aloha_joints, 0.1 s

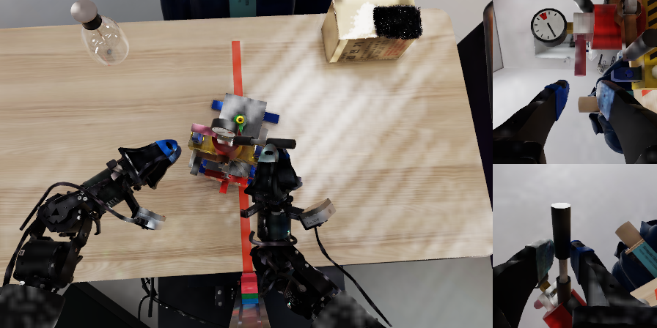R joints -3 6 -42 69 44 12 71, 295 -54 236, 87 -1 50, 38 -62 -69, 14. L joints -6 -42 24 74 46 25 -52, 309 104 208, 51 -86 1, 2 -1 -100, 26. Camera 154 1 750, 22 -2 -98, -5 -100 1
[-0.102, -0.738, 0.421, 1.299, 0.800, 0.429, -0.908, 0.28, -0.046, 0.103, -0.738, 1.198, 0.763, 0.214, 1.238, 0.15]

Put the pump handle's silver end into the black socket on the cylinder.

[-0.102, -0.738, 0.421, 1.299, 0.800, 0.429, -0.908, 0.28, -0.044, 0.101, -0.738, 1.191, 0.761, 0.218, 1.240, 0.29]
